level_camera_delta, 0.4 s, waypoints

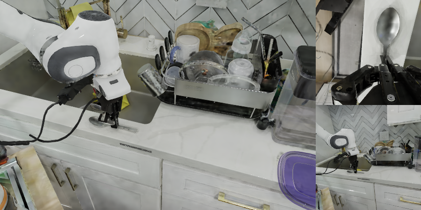R -134 555 522, 0 100 0, 25 0 97, 6. Camera 813, 0 67 74, 100 0 0

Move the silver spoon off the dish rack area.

R499500498500500500497
